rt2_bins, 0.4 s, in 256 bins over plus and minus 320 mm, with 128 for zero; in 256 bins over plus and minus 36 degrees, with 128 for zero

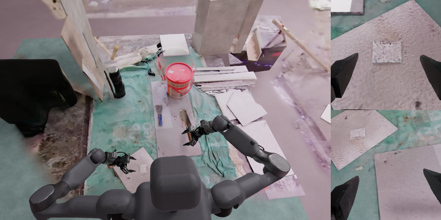R 425 -119 234, 0 71 -70, 100 1 0, 84. L 304 218 107, 0 -71 -71, -100 0 1, 80. Camera -102 40 1422, 55 -4 -84, -6 -100 1

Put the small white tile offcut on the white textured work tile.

1 128 128 128 128 128 128 10 128 128 128 128 128 128 21
